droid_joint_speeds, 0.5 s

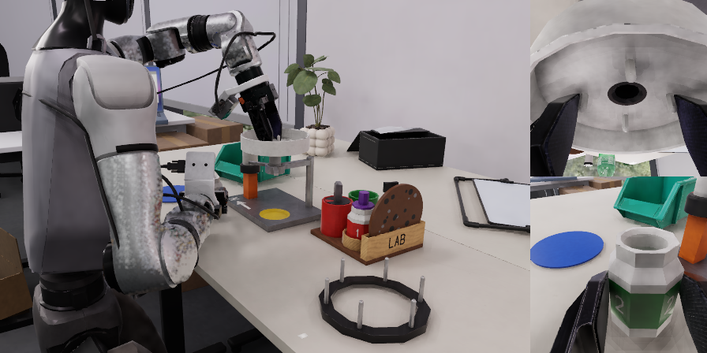R joints -8 -24 54 -13 13 -2 2, 207 84 55, 54 84 -9, 84 -54 0, 44. L joints -108 46 -77 12 46 -73 -33, 308 20 158, 28 -29 -91, 70 71 -1, 63. Camera -116 -660 327, 49 82 -29, 86 -51 0

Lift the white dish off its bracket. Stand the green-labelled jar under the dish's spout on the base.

[-0.11, -0.19, -0.31, 0.22, 0.30, -0.18, 0.28, 1.00, 0.00, 0.00, 0.00, 0.00, 0.00, 0.00, 0.00, 0.40]
